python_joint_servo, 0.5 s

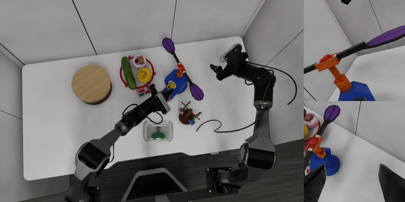R joints -15 98 -94 38 60 -63, 455 -320 317, 65 37 -67, 55 -83 7, 69. L joints -42 120 -76 31 -30 12, 400 -124 175, 52 -82 -25, -78 -33 -53, 0. Camera 65 2 1257, 27 -3 -96, -13 -99 0
right.servo_j([-0.256, 1.709, -1.644, 0.669, 1.039, -1.097])
right.gripper.move(0.069)
left.servo_j([-0.740, 2.091, -1.319, 0.538, -0.524, 0.203])
left.gripper.move(0.000)

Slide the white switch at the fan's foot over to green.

right.gripper.move(0.070)
left.servo_j([-0.758, 2.203, -1.298, 0.615, -0.402, -0.560])
